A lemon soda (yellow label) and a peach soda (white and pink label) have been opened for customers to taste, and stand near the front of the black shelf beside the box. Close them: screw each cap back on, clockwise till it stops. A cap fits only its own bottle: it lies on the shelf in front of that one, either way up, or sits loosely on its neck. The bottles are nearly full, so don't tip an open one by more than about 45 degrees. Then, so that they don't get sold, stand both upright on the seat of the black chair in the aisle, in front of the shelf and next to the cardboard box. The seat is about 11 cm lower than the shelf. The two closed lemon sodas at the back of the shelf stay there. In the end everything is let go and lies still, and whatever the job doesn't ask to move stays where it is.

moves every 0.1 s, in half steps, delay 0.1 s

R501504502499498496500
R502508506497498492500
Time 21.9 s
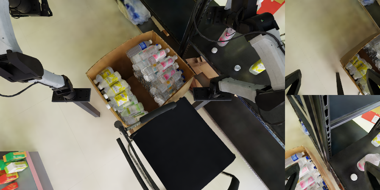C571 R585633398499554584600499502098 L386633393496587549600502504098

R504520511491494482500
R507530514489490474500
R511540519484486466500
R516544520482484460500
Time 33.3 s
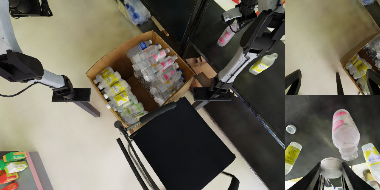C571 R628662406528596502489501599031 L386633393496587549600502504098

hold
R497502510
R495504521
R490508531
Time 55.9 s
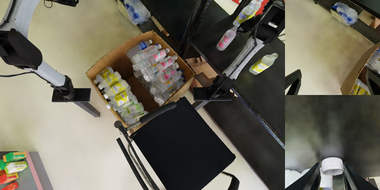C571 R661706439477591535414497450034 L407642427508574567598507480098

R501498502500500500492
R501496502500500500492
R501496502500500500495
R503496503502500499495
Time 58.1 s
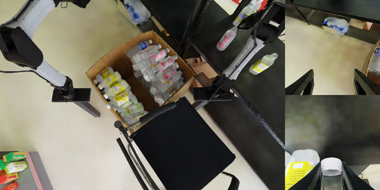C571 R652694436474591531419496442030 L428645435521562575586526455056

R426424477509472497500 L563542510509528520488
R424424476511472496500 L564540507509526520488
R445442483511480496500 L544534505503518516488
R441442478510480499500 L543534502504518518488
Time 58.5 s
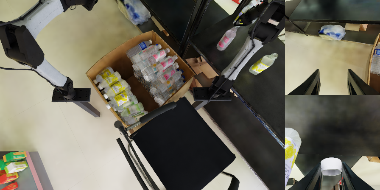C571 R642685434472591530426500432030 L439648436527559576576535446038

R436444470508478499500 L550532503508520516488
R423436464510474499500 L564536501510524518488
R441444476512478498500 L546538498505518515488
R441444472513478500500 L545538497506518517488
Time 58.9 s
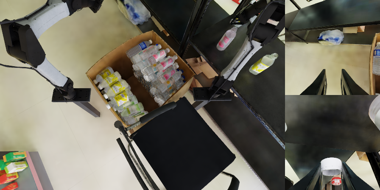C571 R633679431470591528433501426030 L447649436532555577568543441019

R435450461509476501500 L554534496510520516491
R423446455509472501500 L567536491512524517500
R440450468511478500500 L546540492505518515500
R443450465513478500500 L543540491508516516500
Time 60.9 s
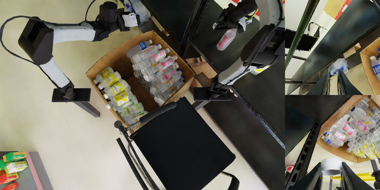C571 R593656398459589518481512402030 L491659417563532571522581445015

R446494443505472502500 L546534456517518513505
R439496437503468503500 L551536448520520514500
R433498443503468503500 L553544439521520516500
R431506455501468504500 L550542438522520515500
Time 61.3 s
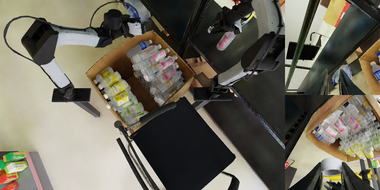C571 R585655392457589514494512401030 L498659410568525568516586452019

R430512459497468503500 L546540439522520515500
R427518469494470502500 L542540434522518515505
R423522474492470501500 L539536431524518515505
R423528481489472500500 L538536429524518515500
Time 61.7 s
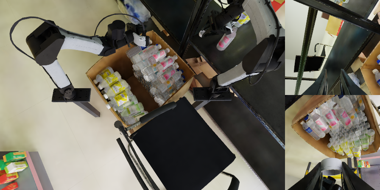C571 R571657386456590502515510402030 L507661397577517562508593464023

R423532481489476498500 L534536428526518514500
R424530478490476497500 L531536425526518512500
R426526477490476495500 L528536424526518512500
R433524477492480494500 L528536424527518511505
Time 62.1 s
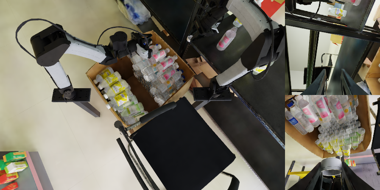C571 R557662382458590488532502405030 L512662384583510554503598478024

R438520480494482496500 L528534422529516511505
R450512484499486498500 L525534432525514510500
R460508489499490498500 L541534449523512511500
R469506492501492497500 L552530467520510510500
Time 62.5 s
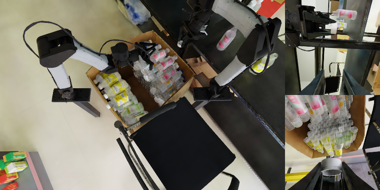C571 R549665379462590480541497409030 L517664373588503547501600491028

R482504496 L546522481515506507500
R492500501 L548500498511502500500
R498498505 L548488510508500497500
R498498505 L548492515
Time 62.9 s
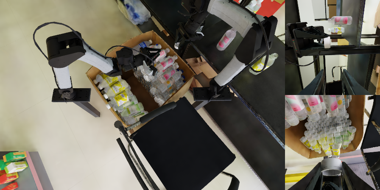C571 R546666377464590478544496410030 L523667369590504544497600497028

R497498503 L543500512
R497496503 L536506511
L527508510
L525506510
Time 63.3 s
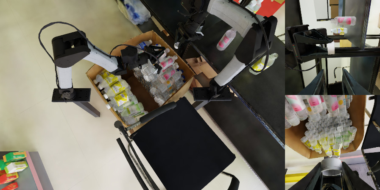C571 R545666378464591478544496410030 L528666371590502544498600499028

L527506510
L527506511
L527508511
L523508511
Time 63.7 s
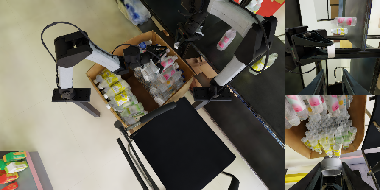C571 R545666378464591479544497410030 L531666372590502544498600499028

L520506508
L515506505
L513506506
L513508506
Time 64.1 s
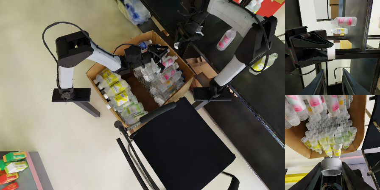C571 R545666378464591479544497410030 L532666372590502544498600499028

L512508504
L510506503
L505504502
hold
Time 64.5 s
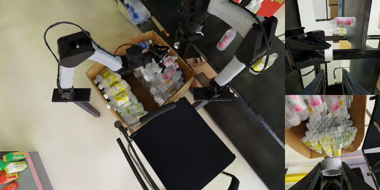C571 R545666378464591479544497410030 L533667372590503544497600499028

hold
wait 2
L504498501
L508496504
L515494507
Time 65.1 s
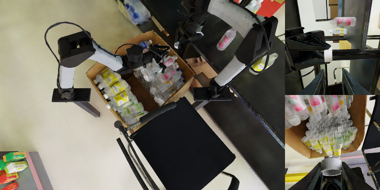C571 R545666378463591479544497410030 L534667373590503544497600499028

L520492508
L522490509
L523490511
L526492514
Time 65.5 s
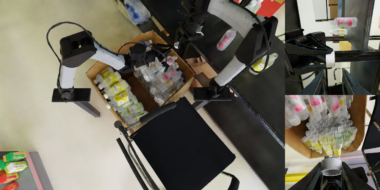C571 R545666378463591479544497410030 L537666374590503544497600499028

L524496515
L517500513
L513502512
L513500512
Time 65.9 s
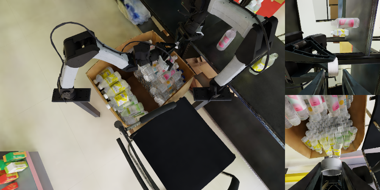C571 R545666378463591479544497410030 L541665375590503544497600499028

L514500514
L511500513
L509500514
L510502516
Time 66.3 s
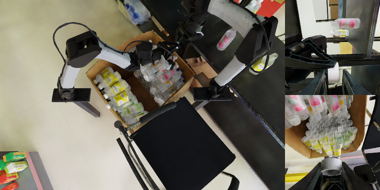C571 R545666378463591479544497410030 L544665376590503544497600499028

L507500513
L501500510
L499500509
L498500507
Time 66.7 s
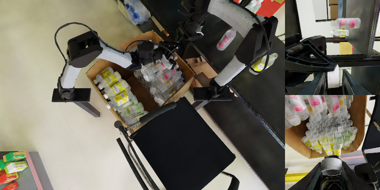C571 R545666378463591479544497410030 L545665377590503544497600499028

L498500507
L498502507
L498502507500502500495
L499500504500502500495
L500500500500502500494
L501500497500502500494
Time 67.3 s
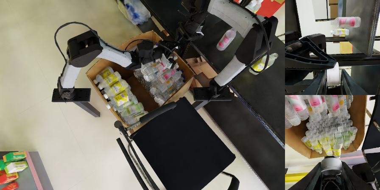C571 R545666378463591479544497410030 L545665378590503544497600499023

L501500497500502500494
L501500497500500500494
L500500500500500500494
L500498500500500500494
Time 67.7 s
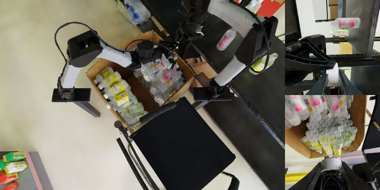C571 R545666378463591479544497410030 L545665378590503543497600499015

L500498500500500500494
L500498500500500500495
L500498500500500500507
hold
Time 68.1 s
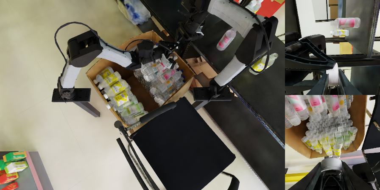C571 R545666378463591479544497410030 L545665378590503543497600499014

hold
hold
hold
R500502500500500500528
R500502500500500500528
